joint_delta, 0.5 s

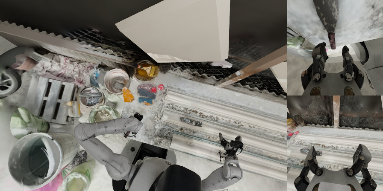R joints -87 -76 121 -128 -48 -27 61, 451 -343 237, 92 26 -28, 27 -96 0, 120. L joints 21 -15 0 -130 5 42 -80, 183 286 58, -25 5 -97, -21 -98 0, 47. Camera 287 221 1438, 14 6 -99, 41 -91 0

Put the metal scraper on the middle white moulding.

L511513502511492500510499
